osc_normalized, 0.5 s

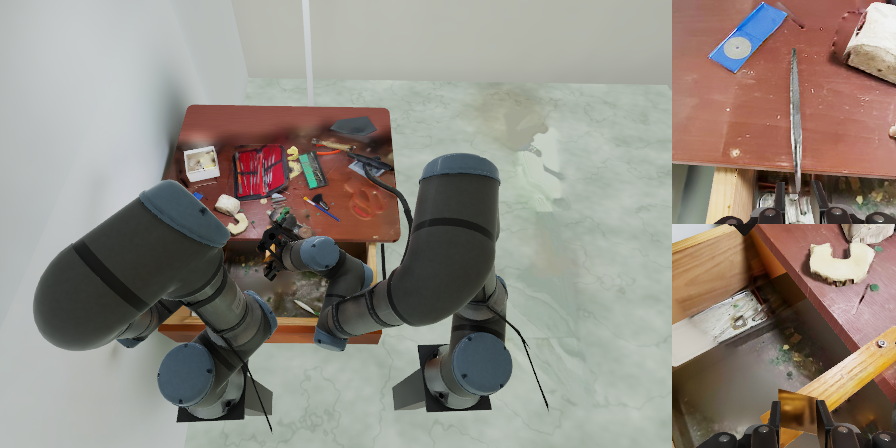R 327 173 25, 31 48 -82, 84 -54 0, 27. L 396 398 17, 47 2 -88, 4 -100 1, 21. Camera -112 18 1021, 49 -3 -87, -4 -100 2

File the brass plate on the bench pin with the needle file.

[0.000, 0.000, 0.000, 0.000, 0.000, 0.000, 1.00, 0.010, -0.003, -0.031, 0.000, 0.000, 0.000, 0.53]
